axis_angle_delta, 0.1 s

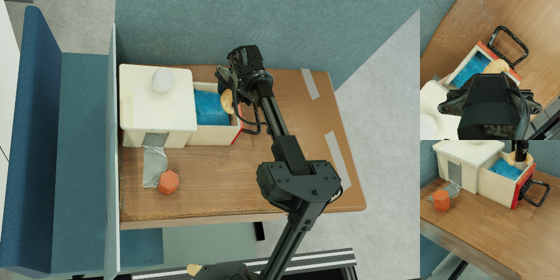R 409 -10 132, 10 -14 -99, -75 -66 2, 32. Camera -6 251 788, 41 -27 -87, -10 -96 25

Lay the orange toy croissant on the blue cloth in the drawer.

position: -0.3 2.3 -3.4; rotation: -0.06 -0.69 0.72 1.2; gripper: 2.5
